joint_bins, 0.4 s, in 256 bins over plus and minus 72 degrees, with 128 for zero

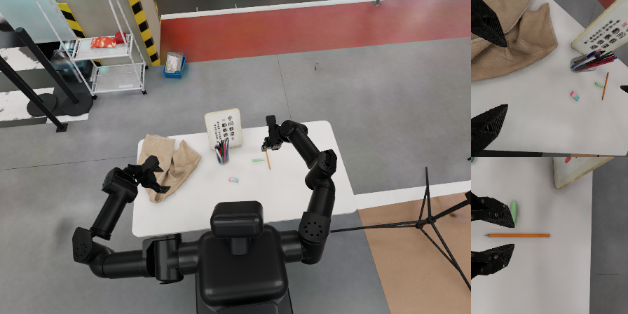R joints -75 -29 69 -51 -112 64 -45, 596 -228 99, 26 1 -97, 2 -100 0, 31. L joints -18 71 -18 -109 25 37 -61, 445 312 169, 22 -53 -82, -93 -38 0, 95. Camera -156 10 1437, 48 -3 -88, -11 -99 -2

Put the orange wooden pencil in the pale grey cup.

130 131 131 134 136 124 138 44 128 128 128 128 128 128 128 255
